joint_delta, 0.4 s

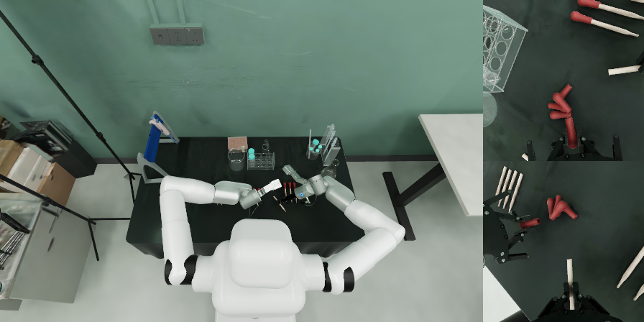R joints 67 57 -89 -93 100 52 7, 395 -127 64, 1 57 -82, 50 -71 -49, 5. L joints -86 16 117 -99 -104 42 46, 428 -1 59, 46 -11 -88, -77 -54 -34, 13. Camera -120 35 1283, 53 3 -85, 4 -100 -1

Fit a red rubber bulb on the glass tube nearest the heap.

R520463452605317502808495 L451496567468691490355487
